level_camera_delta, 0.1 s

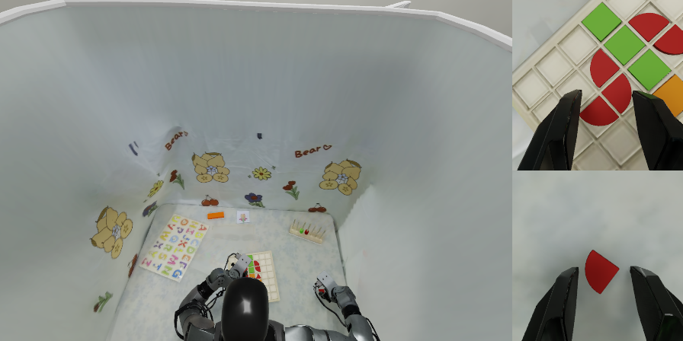R 327 1084 240, -19 94 29, 83 0 56, 37. L -41 1065 327, 28 82 49, 80 9 -60, 37. Camera 1096, 2 75 66, 100 -2 0

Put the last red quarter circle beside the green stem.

R499502498499500501501 L502499500500500500501
